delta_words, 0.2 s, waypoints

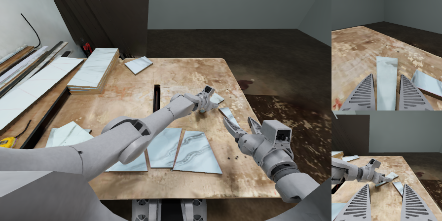R 287 429 325, 2 37 93, 100 0 -2, 90. L 298 610 609, 59 56 58, 70 0 -72, 73. Base. Head 0 48. Camera 635, 0 75 66, 100 0 0

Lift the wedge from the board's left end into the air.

R tipaway 0 open 1 L right 1 up 19 tipaway 0 open 4 E500499
